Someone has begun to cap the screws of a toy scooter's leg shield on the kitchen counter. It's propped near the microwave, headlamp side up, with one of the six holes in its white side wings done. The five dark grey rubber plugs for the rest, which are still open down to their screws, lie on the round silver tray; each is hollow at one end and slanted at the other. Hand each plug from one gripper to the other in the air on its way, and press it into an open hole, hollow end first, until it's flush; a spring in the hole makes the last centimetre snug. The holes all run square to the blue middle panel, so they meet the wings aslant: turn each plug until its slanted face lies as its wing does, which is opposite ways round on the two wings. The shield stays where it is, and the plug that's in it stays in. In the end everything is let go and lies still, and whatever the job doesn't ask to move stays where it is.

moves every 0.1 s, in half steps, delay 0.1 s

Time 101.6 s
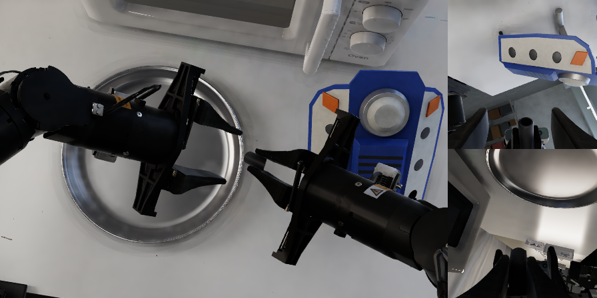C577 R512671286434558547459525412013 L499675291576564497533466588050

R568508492510502478500 L458532493522518522500
R556510494509502480500 L466528492518518519500
R560514493512500476500 L466530494522518520500
R568518492514500473500 L465532496526520522500
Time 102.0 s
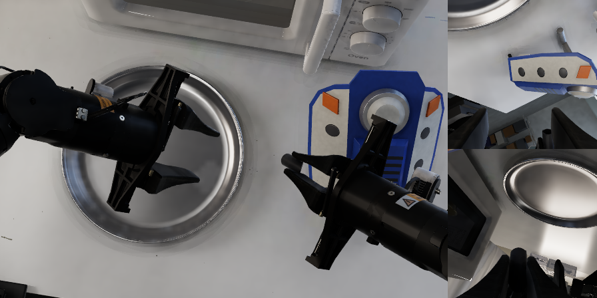C577 R520672286440562551460532414013 L494678291571571498541461582050

R555512492510500478500 L473526497522516519500
R559518492510500476500 L473524499524518520500
R565522490509500472500 L472524505526518522500
R555518490508498476500 L476520504524514518500
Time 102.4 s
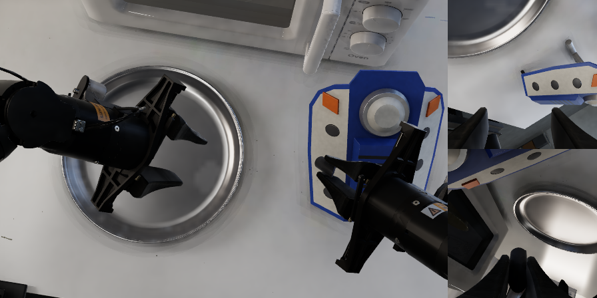C577 R532676286451567556463542417013 L489682290562578501554456572050

R559522488505498473500 L475520506524516518500
R564528485507498470500 L473518509525516518500
R554524486506500475500 L477516508523514516500
R558530482503498473500 L477514510525516516500
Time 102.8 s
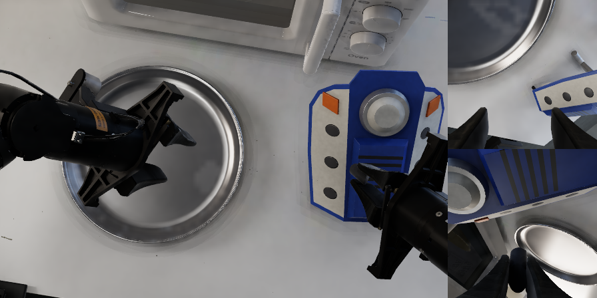C577 R541681284461572557470549418013 L485684291555583507563453562050

R564532481503500471500 L476512514527518517500
R558528484503498473500 L480510512525516516500
R559532479503498471500 L480508514527518516500
R565534476503498469500 L478508516529518517500
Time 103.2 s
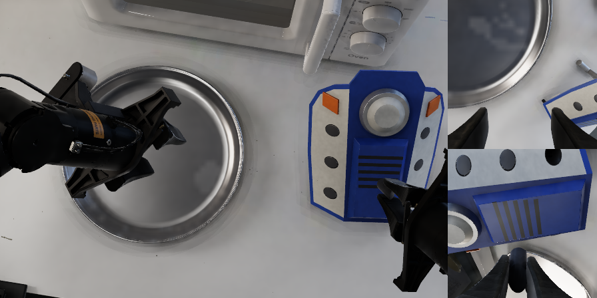C577 R550687280470576557476552418013 L482685293550586513571451551050

R559532477503498471500 L480506516525516516500
R554530474501496473500 L483504517525516514500
R550528473499496474500 L485502517522516512500
R546526474500496476500 L488502514522514512500
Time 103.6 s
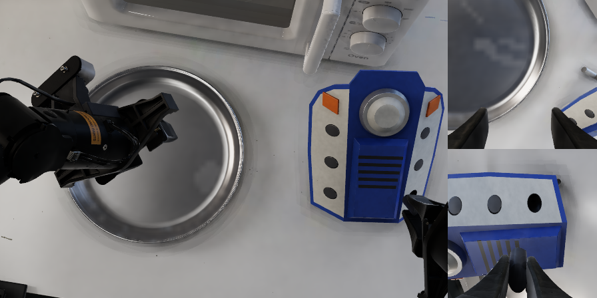C577 R558693276479580556484554417013 L479686295545587520578451539050

R541522479500498478500 L490502512520514511500
R525520494501498484500 L493502507514510508500
R513518506502498489500 L497502505509506505500
R506516513503498493500 L498502502505504503500
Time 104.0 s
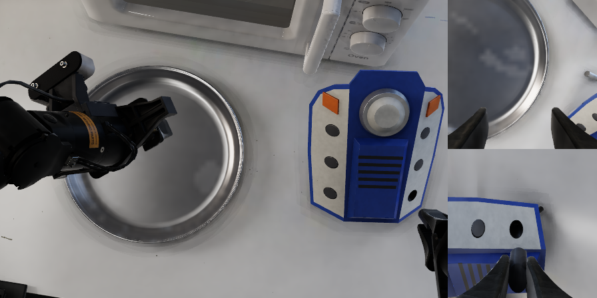C577 R562697274486582556490555417013 L478686297543587524581451532050

R502514514
R500514514
R500512514
R500514514
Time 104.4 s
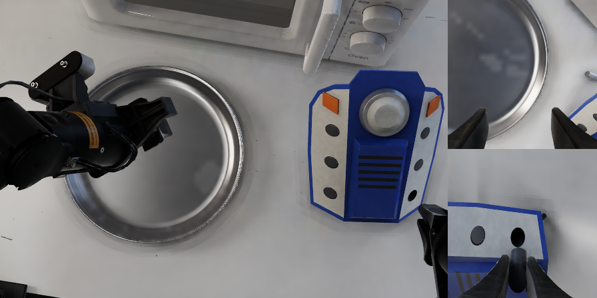C577 R562699276487581556490556417013 L478686297542587524582452531050

R502510510
R501506506
hold
hold
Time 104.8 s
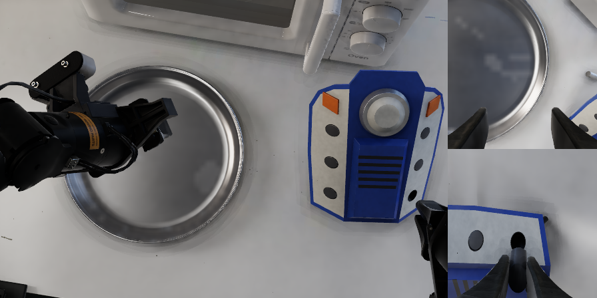C577 R562701277487582556490555417013 L478686297542587525582452530050

hold
hold
R501504504500500502500
R499510508
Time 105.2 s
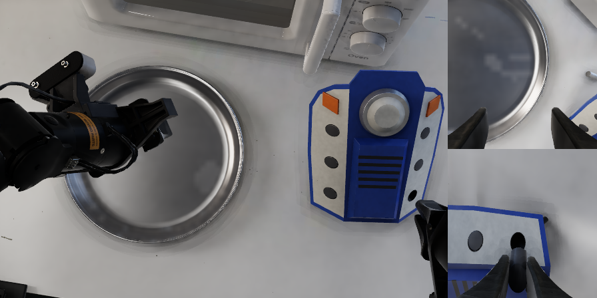C577 R562701277487581557491556418013 L478686297542587525582452530050

R499510508
R502512510
R502514510
R501510508
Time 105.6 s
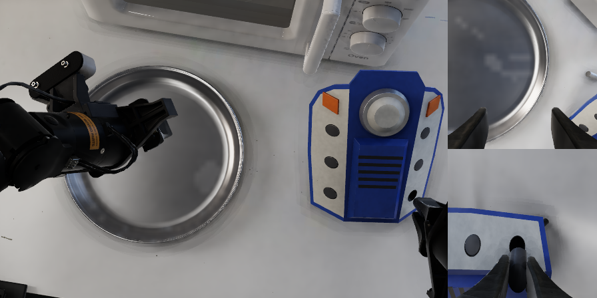C577 R562703278486582556490555417013 L478686297542587525582452530050

R499508508
R495510509
R493510507
R493508507
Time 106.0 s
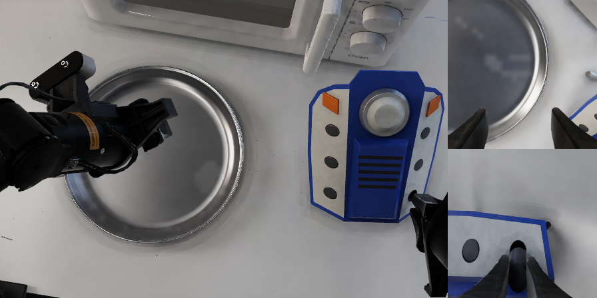C577 R562705280486581556490555417013 L478686297542587525582452530050

R497508507
R499510508
R502512510
R504512509
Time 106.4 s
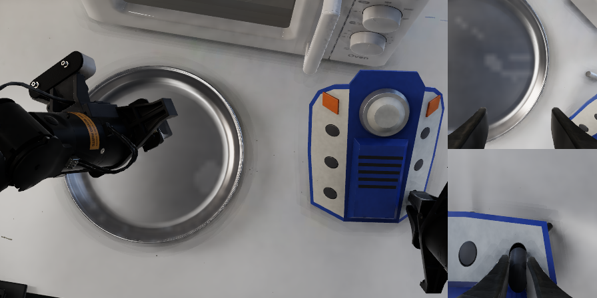C577 R561706281486582556490555417013 L478686297542587525582452530050

R503510508
R503506506
hold
hold
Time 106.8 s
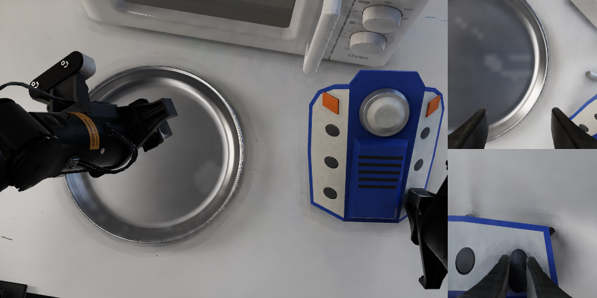C577 R562708282486581556490555417013 L478686297542587525582452530050

hold
hold
R502498500502500500514
R502498500500500500511
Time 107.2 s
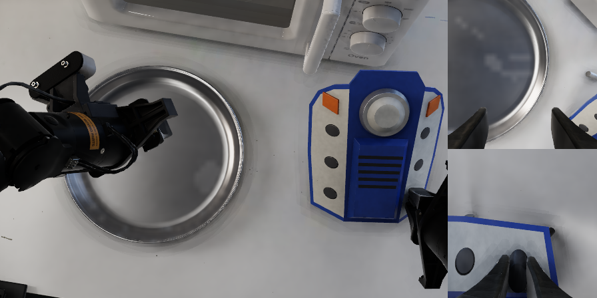C577 R562708282486581556490555417015 L478686297542587525582452530050

R502500500500500500506
hold
hold
hold
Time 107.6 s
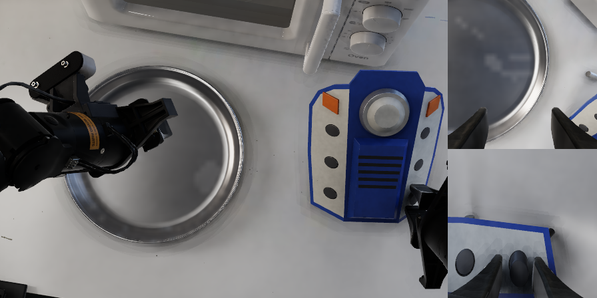C577 R562708282486581556490555417024 L478686297542587525582452530050

R494488491
R491476483
R491478485
R490488492
R489496496
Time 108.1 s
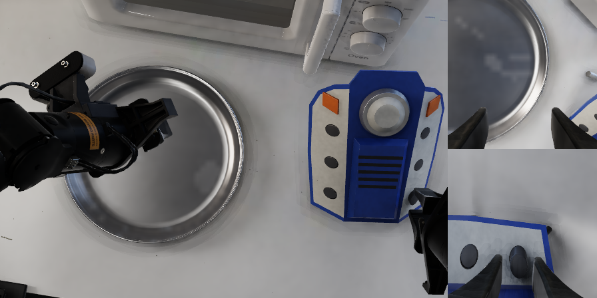C577 R562705280488582556490555417024 L478686297542587525582452530050

R490496500
R492496499
R492496499
R492496499
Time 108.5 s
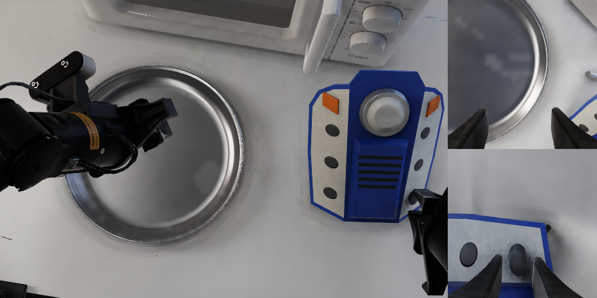C577 R562705280487582556490555417024 L478686297542587525582452530050

R494498499
hold
hold
hold
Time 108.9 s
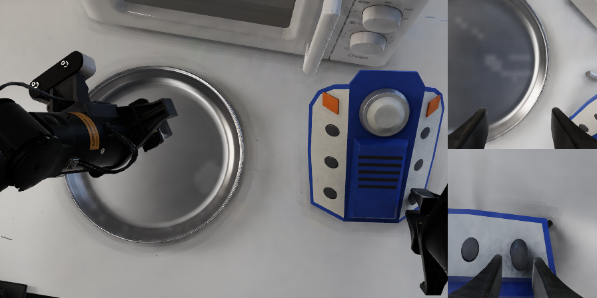C577 R561705280486581557490556418024 L478686297542587525582452530050

hold
R500506502500502500476
R503512506500502498476
R505516507499502496489
R507520507
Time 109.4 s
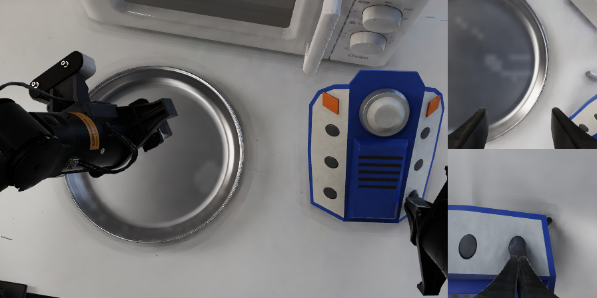C577 R560706280485581557490556418000 L478686297542587525582452530050

R509522506
R509520505
R509520503
R509522505
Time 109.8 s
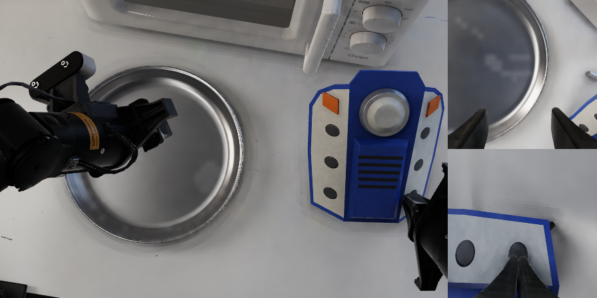C577 R560707282486581558490557418000 L478686297542587525582452530050

R509520503
R500500500500500500500
R500500500
hold
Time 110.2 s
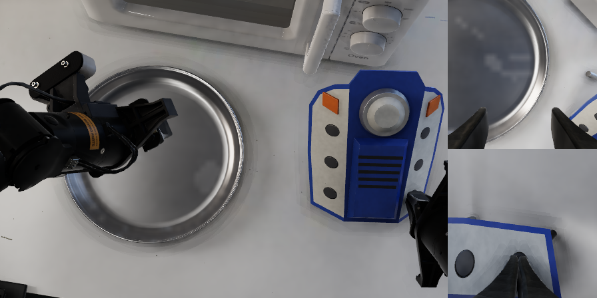C577 R561708282488581558490557418000 L478686297542587525582452530050

hold
hold
R496488499502498502540
R491474494505498503540
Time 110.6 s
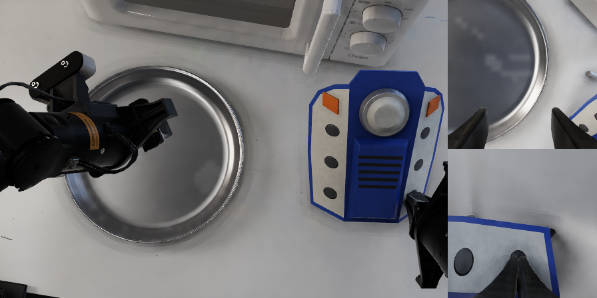C577 R561708282487581558490557418010 L478686297542587525582452530050

R488464490503498504540
R489464486503498504540
R489462486500498502540
R486460490500496500525
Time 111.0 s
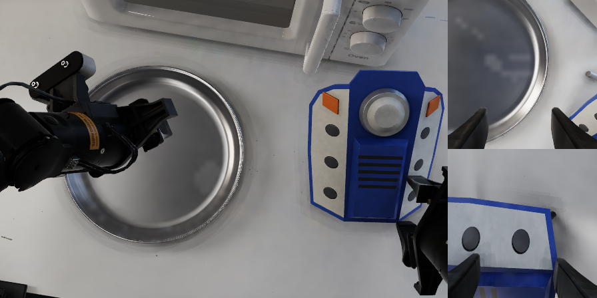C577 R558703279483579558491558419075 L478686297542587525582452530050

R484456491500498500509
R482456491498498500500
R482456489
R482454491500500498500
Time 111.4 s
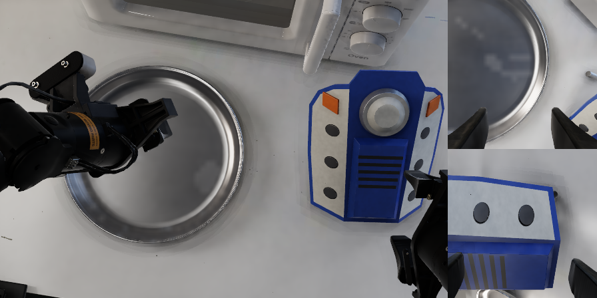C577 R555697277481580556492556417084 L478686297542587525582452530050

R484452491499502496500
R488448492501506496500
R496446491503510493500
R503444491505512493500
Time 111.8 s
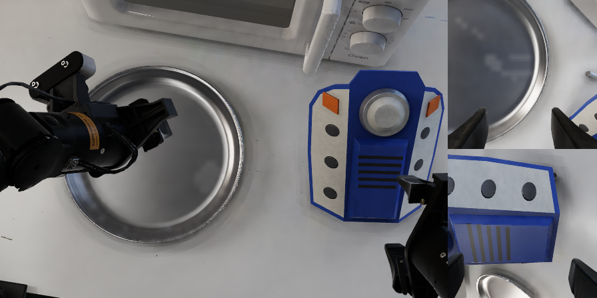C577 R552690274483582555492555417084 L478686297542587525582452530050

R506458497505510495500
R507474503506508497500
R503486506
R501488508
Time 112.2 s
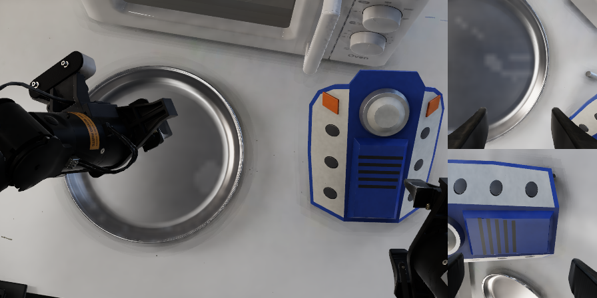C577 R552686273487582556490555417084 L478686297542587525582452530050

R502488510
R502488510
R501488508
R501490508
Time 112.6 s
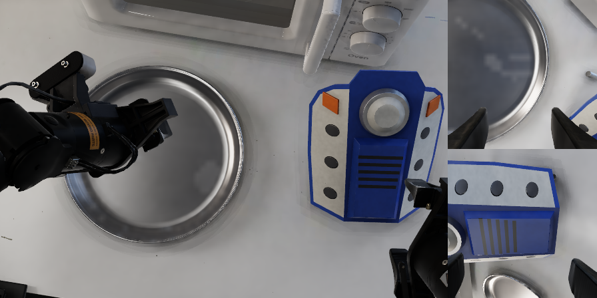C577 R552686273488582556490555417084 L478686297542587525582452530050

R501494506
R501496504
hold
hold
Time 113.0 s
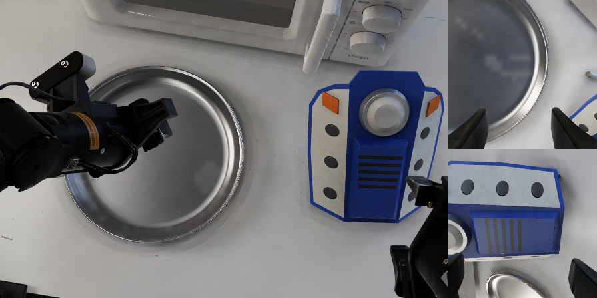C577 R552685274488581558489557418084 L478686297542587525582452530050

hold
hold
hold
hold
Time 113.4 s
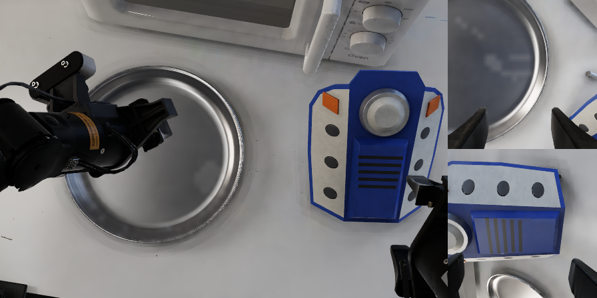C577 R552685274488581558489557418084 L478686297542587525582452530050

hold
hold
hold
hold
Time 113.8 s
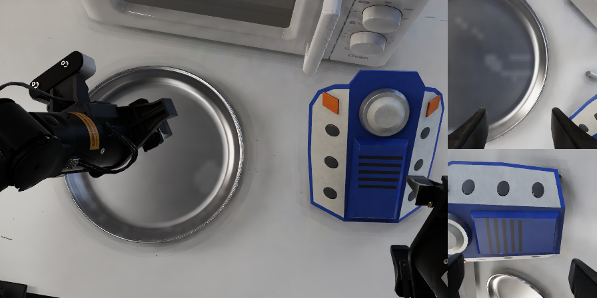C577 R552685274488581558489557418084 L478686297542587525582452530050

hold
hold
hold
hold
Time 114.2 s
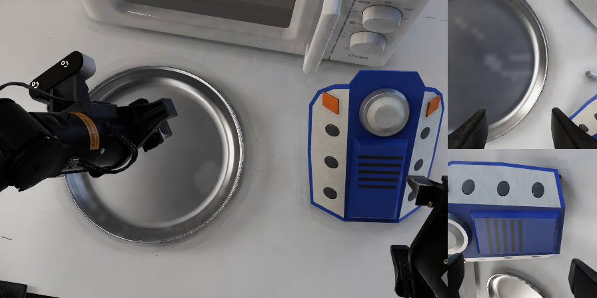C577 R552685274488581558489557418084 L478686297542587525582452530050

done
